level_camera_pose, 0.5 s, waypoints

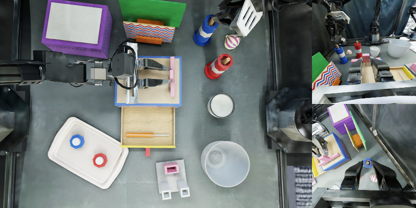R 178 528 284, -57 79 24, 50 9 86, 26. L 48 561 124, 99 17 0, 0 1 -100, 24. Camera 700, 3 100 8, 100 -3 0
R545632321443579524550509586026 L512640281599517500500501400024

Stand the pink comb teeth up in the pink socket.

L515640280599517499498501400003
